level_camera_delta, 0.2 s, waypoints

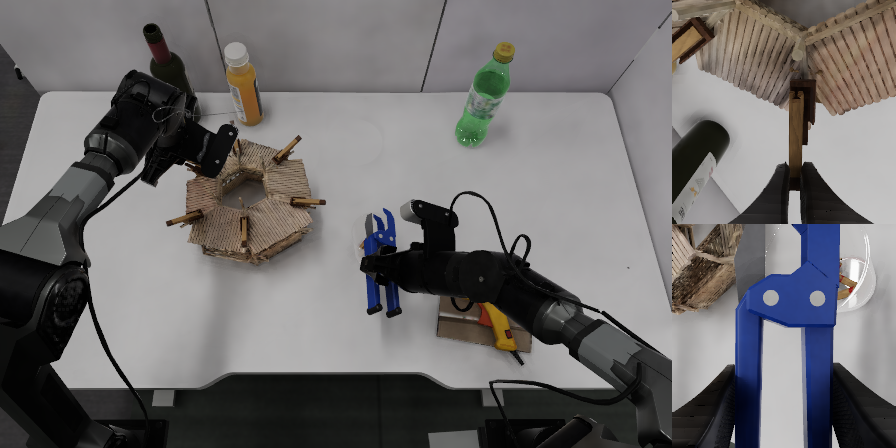R 73 722 262, -51 79 35, 84 54 2, 47. L -249 692 443, -17 94 29, -40 21 -89, 6. Camera 859, 0 91 42, 100 0 0

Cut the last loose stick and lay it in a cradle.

R500500500500500500499 L495504500500499502494
